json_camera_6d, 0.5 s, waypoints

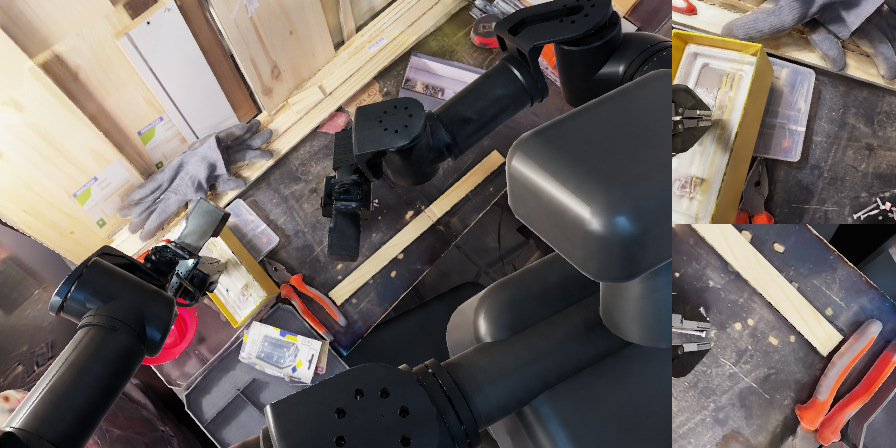R 18 -1 949, -1 42 91, -100 -8 2, 12. L -211 77 900, 19 -2 98, 83 54 -15, 2. Camera 956, 0 -27 -96
{"right": {"position": [0.018, -0.001, 0.949], "rotation": [-0.082, 0.903, -0.421, -0.997, -0.079, 0.024], "gripper": 0.012}, "left": {"position": [-0.211, 0.077, 0.900], "rotation": [0.531, -0.839, -0.118, 0.825, 0.544, -0.152], "gripper": 0.002}}

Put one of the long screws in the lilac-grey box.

{"right": {"position": [0.019, 0.013, 0.975], "rotation": [-0.082, 0.903, -0.422, -0.997, -0.079, 0.025], "gripper": 0.012}, "left": {"position": [-0.211, 0.077, 0.900], "rotation": [0.532, -0.839, -0.118, 0.825, 0.544, -0.151], "gripper": 0.000}}
